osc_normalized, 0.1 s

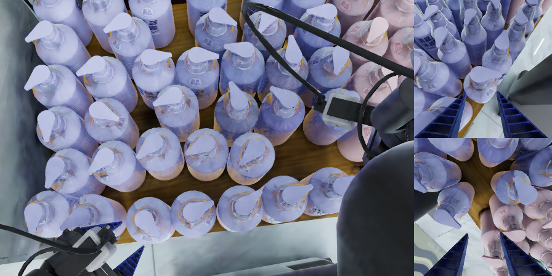R 216 -183 247, 1 1 -100, 85 -52 0, 53. L 144 226 215, 41 -62 -67, -83 -56 0, 51. Camera 129 103 978, 20 -3 -98, -17 -99 0

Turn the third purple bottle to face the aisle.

[0.000, 0.000, 0.000, 0.000, 0.000, 0.000, -0.03, 0.003, -0.006, 0.001, -0.002, -0.003, 0.001, 0.00]
